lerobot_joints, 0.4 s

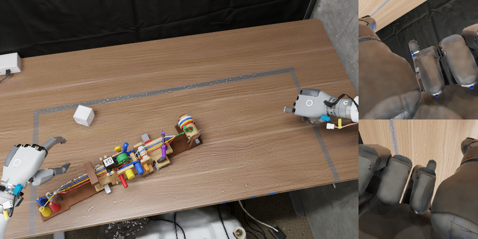R joints -52 -69 4 -85 -81 61 -14, 508 -422 128, 37 -24 -90, -72 -68 -11, 43, tips -66 -136 234, -63 -191 234, -30 -145 134, -9 -147 131, 10 -153 122. L joints 91 65 -23 -94 31 -39 21, 469 341 225, 45 -43 -78, 86 -3 51, 56, tips -68 135 225, -67 203 227, -30 153 127, -9 155 123, 10 160 115. Camera 47 80 1131, 46 -9 -88, -19 -98 0
{"right_j1.pos": -51.8, "right_j2.pos": -68.8, "right_j3.pos": 4.2, "right_j4.pos": -84.7, "right_j5.pos": -81.2, "right_j6.pos": 60.7, "right_j7.pos": -14.4, "right_grip.pos": 46, "right_thumb_x.pos": -65.9, "right_thumb_y.pos": -136.3, "right_thumb_z.pos": 233.7, "right_index_x.pos": -62.9, "right_index_y.pos": -191.2, "right_index_z.pos": 234.5, "right_middle_x.pos": -30.0, "right_middle_y.pos": -144.6, "right_middle_z.pos": 134.1, "right_ring_x.pos": -8.9, "right_ring_y.pos": -146.8, "right_ring_z.pos": 130.5, "right_little_x.pos": 10.0, "right_little_y.pos": -153.5, "right_little_z.pos": 122.4, "left_j1.pos": 91.4, "left_j2.pos": 64.8, "left_j3.pos": -22.7, "left_j4.pos": -94.2, "left_j5.pos": 30.7, "left_j6.pos": -39.5, "left_j7.pos": 20.9, "left_grip.pos": 59, "left_thumb_x.pos": -67.7, "left_thumb_y.pos": 135.4, "left_thumb_z.pos": 225.5, "left_index_x.pos": -66.5, "left_index_y.pos": 203.3, "left_index_z.pos": 226.6, "left_middle_x.pos": -29.8, "left_middle_y.pos": 152.9, "left_middle_z.pos": 127.1, "left_ring_x.pos": -9.1, "left_ring_y.pos": 154.9, "left_ring_z.pos": 123.3, "left_little_x.pos": 10.4, "left_little_y.pos": 160.5, "left_little_z.pos": 115.1}

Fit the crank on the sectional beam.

{"right_j1.pos": -52.1, "right_j2.pos": -69.9, "right_j3.pos": -0.8, "right_j4.pos": -82.4, "right_j5.pos": -94.8, "right_j6.pos": 53.1, "right_j7.pos": -25.5, "right_grip.pos": 48, "right_thumb_x.pos": -65.9, "right_thumb_y.pos": -136.4, "right_thumb_z.pos": 233.7, "right_index_x.pos": -62.9, "right_index_y.pos": -191.2, "right_index_z.pos": 234.5, "right_middle_x.pos": -29.9, "right_middle_y.pos": -144.5, "right_middle_z.pos": 134.2, "right_ring_x.pos": -9.0, "right_ring_y.pos": -146.8, "right_ring_z.pos": 130.5, "right_little_x.pos": 10.0, "right_little_y.pos": -153.5, "right_little_z.pos": 122.4, "left_j1.pos": 91.4, "left_j2.pos": 64.8, "left_j3.pos": -22.7, "left_j4.pos": -94.2, "left_j5.pos": 30.7, "left_j6.pos": -39.5, "left_j7.pos": 20.9, "left_grip.pos": 63, "left_thumb_x.pos": -67.6, "left_thumb_y.pos": 135.6, "left_thumb_z.pos": 225.5, "left_index_x.pos": -66.4, "left_index_y.pos": 202.9, "left_index_z.pos": 226.6, "left_middle_x.pos": -29.8, "left_middle_y.pos": 152.9, "left_middle_z.pos": 127.1, "left_ring_x.pos": -9.0, "left_ring_y.pos": 154.7, "left_ring_z.pos": 123.5, "left_little_x.pos": 10.3, "left_little_y.pos": 160.5, "left_little_z.pos": 115.1}
